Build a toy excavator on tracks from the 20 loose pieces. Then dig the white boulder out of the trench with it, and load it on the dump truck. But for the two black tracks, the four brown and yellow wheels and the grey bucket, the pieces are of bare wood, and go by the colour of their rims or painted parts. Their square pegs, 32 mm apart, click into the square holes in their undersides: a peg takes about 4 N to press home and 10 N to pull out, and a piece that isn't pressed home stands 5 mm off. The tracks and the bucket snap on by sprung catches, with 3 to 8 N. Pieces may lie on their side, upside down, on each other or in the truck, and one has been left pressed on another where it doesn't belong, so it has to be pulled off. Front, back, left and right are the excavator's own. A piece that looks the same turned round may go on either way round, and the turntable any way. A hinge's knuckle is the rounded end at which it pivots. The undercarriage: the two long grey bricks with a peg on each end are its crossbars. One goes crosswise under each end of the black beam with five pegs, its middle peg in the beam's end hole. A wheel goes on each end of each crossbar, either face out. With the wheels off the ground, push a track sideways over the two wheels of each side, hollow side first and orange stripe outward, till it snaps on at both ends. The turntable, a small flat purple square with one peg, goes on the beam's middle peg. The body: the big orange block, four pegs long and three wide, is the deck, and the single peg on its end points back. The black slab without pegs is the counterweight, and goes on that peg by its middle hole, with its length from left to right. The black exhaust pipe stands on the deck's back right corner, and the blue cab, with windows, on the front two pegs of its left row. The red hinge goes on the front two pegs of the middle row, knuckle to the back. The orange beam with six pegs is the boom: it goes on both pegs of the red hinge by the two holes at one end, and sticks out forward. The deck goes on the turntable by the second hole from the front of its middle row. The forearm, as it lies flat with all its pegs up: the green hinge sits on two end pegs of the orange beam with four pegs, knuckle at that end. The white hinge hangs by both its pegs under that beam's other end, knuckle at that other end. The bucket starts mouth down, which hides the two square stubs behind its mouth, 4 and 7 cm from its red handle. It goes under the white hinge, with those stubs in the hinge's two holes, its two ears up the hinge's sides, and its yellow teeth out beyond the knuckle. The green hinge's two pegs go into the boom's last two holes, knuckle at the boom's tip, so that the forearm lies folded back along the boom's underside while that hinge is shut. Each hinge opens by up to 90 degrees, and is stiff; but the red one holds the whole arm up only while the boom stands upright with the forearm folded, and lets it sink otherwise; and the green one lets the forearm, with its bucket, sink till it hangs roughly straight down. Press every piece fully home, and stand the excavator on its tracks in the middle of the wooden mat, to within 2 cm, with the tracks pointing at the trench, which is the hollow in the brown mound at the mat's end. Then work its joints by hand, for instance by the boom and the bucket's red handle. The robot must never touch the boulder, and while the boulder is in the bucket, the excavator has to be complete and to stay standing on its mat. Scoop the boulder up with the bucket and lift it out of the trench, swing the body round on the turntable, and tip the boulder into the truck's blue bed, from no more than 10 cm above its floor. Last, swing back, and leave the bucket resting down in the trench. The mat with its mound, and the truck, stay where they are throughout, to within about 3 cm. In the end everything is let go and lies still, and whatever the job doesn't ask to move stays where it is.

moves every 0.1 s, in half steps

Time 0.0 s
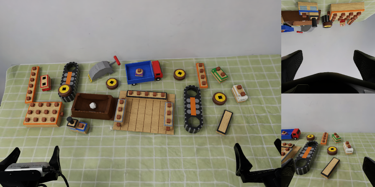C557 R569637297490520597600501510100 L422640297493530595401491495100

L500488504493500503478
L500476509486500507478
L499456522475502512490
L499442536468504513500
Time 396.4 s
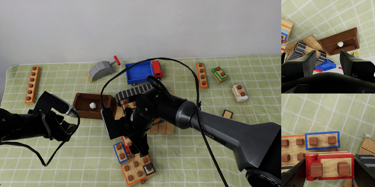C557 R483657306467594492466496594063 L438643317529586542417500556045

R499514483490492498490 L487508500501502506500
R499514483490492498490 L488508499
R499510483491494500490 L490508498
R500504485493496499490 L491508500
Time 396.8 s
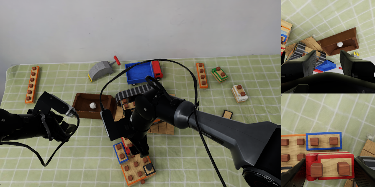C557 R483659305467594490463497593063 L438643317528586542417499556045

R500502487493498499490 L493508499
R500502487492500497490 L494506501
R500504487492498497490 L497504499
R499502489493500499490
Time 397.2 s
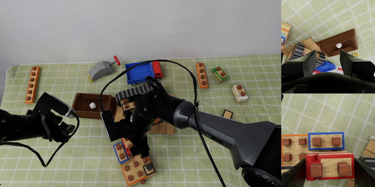C557 R483659304468594488462499593063 L437644317527587542417498556045

R498500492
R498498496
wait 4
R501498502504500500490
R504498505508498503490
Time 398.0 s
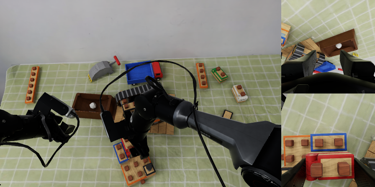C557 R483659304468594487462500593063 L437644317527587542417498556045

R504498503507498501490
R504500503505498502490
R502500504
R502504504
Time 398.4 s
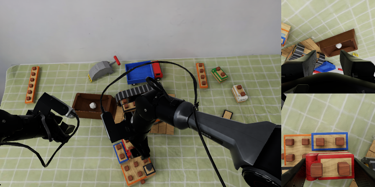C557 R483660303468594487462500592063 L437644317527587542417498556045

R500512504
R500518504
R497520504
R499516503
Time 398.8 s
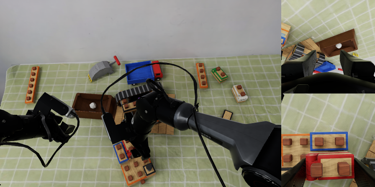C557 R483661304468594488461499592063 L437644317527587542417498556045

R499520503
R500522500
R500526500
R501526502
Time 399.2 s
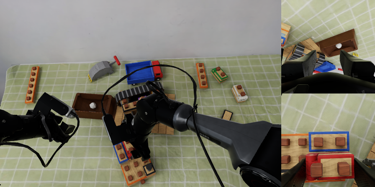C557 R483663304468594488461498592063 L437644317527587542417498556045

R501520502
R501514502
R501510502
R501508502
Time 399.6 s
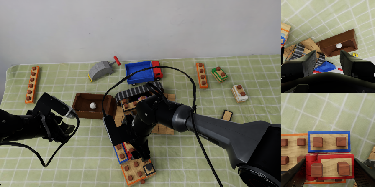C557 R483665304467594488461498592063 L437644317527587542417498556045

R500508500
R500504500
hold
hold
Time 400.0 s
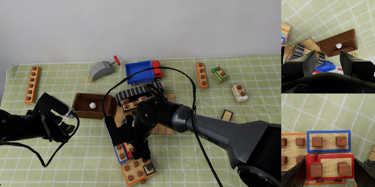C557 R483666304467594489461498592063 L437644317527587542417498556045

hold
R499500498502502499490
R497500499
R498502501
R498504501
R500506500
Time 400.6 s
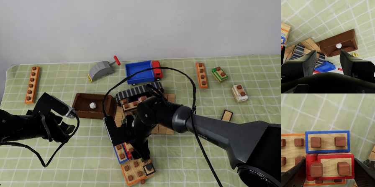C557 R483666304467594490462497593063 L437644317527587542417498556045

R500508500
R502508499
R500508500
R500508500
R501508502
R503508501
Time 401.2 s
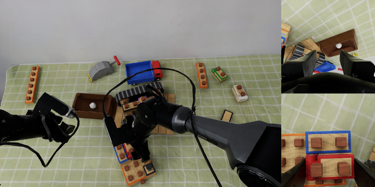C557 R483667304467594490462497593063 L437644317527587542417498556045

R501506502
R500504500
hold
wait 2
R502506499
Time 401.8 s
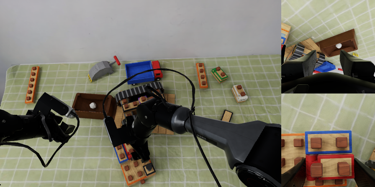C557 R483667304467594490463497593063 L437644317527587542417498556045

R504512498
R512530492497498495490
R521548488495496489490
R531566481490496483490
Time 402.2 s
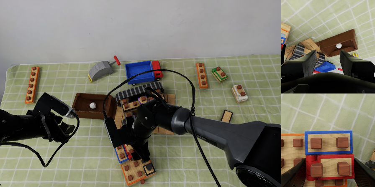C557 R483668304467594490463497593063 L437644317527587542417498556045

R543584473487494477490
R540578472487494477490
R539570475488494479490
R537568476489494481490
R537568476489494481490
R518534487494496492490
R498500501500500500490
R497492499501500502490
R496488497499500503490
R499488498
R499490498
R499490498
R498490496
R498490496
R498490496
R498490496
R498492496
R497492499
R497492499
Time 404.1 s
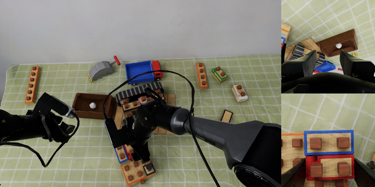C557 R483669304467594490463497593063 L437644317527587542417498556045

R497492499
R498492501
R500496500
hold
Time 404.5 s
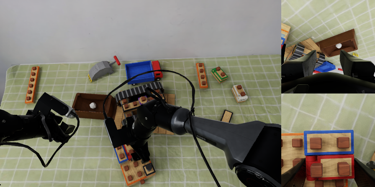C557 R483668304467594490463497593063 L437644317527587542417498556045

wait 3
R498502501
R498506501
R500506500500500500516
R501504502500500500516
R500506500500500500510
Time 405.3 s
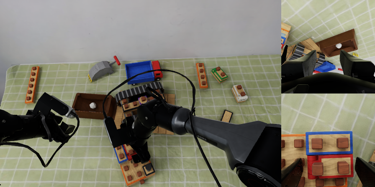C557 R482668304466593490463497593077 L437644317527587542417498556045

R502510499
R503510501
R504510500
R512494501
R516478501
R531462510497510495500
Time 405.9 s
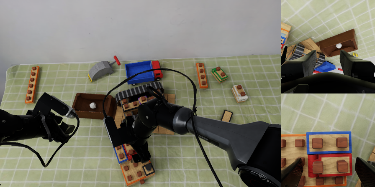C557 R483666304465593490463496593077 L437644317527587542417498556045

R544450519495518494500
R552460531493530490500 L520506500500508500540
R552474540491538491500 L541512498500516500540
R548486537491540491500 L565518494499526498528
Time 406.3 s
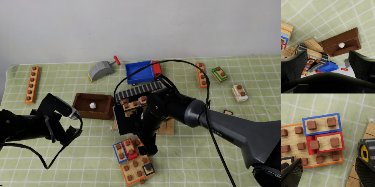C557 R490660308468594491478502598077 L440645316528587541420498560084

R545492534491538491500 L580522491499530498509
R538492529494532492500 L577522490498528496500
R539494526494530492481 L579522485498528496500
R539492526494532492481 L581522480498530496500
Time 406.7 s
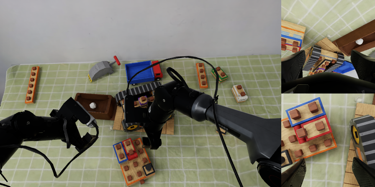C557 R495660312470595493494506600068 L451649315535587535430499572089

R539492526495530494490 L578520477498528496500
R540494523495530494500 L577522471499528498500
R540494523495532494500 L577522466499530498500
R541496521494530492500 L574522465499528498500
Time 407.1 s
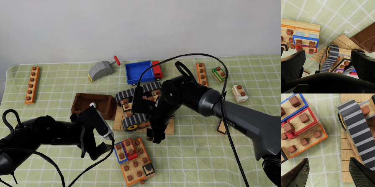C557 R501658317471596495514509599058 L465653309541587527446499584089

R542498520493532490500 L572522460499528498500
R544500519491532491500 L572524455499530498500
R544498519494532492500 L570524452499528498500
R550496521494536492500 L547516469499518498500
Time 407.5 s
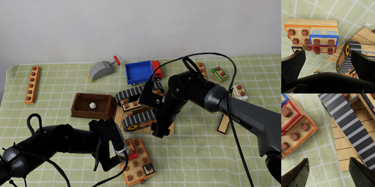C557 R507658320474596496531512594058 L476657302545587520461499592089

R555498523494540492500 L524506485499508498500
R561500522491544491500 L509502496
R564502523491546491500 L505500497
R563502521490546489500 L505500497
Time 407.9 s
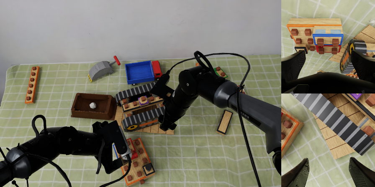C557 R515658324476597499553514583058 L477657301545587519463499593089

R562504520490546489500 L505500497
R563504517491546491500 L504500498
R565504516493546490500
R565506516493548490500
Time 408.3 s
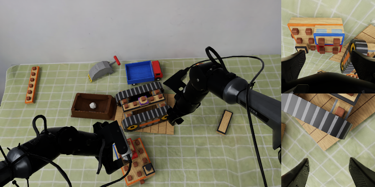C557 R524658327480598500573515566058 L478657301546587518463500593089

R564506514493548490500
R565508512493548490500
R567508511493546490500
R566510509494546492500
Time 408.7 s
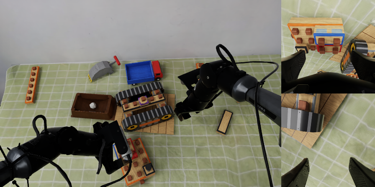C557 R533659330484599501589514544058 L478657301546587518463500593089

R566510509494546492500
R565510507494548492500
R565510507494548492500
R566512504496548491500
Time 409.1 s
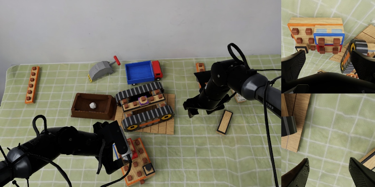C557 R543661331488599501597512519058 L478657301546587518463500593089

R566512504496548491500
R565512503496546491500
R565512503496546491500
R566512500496548491500
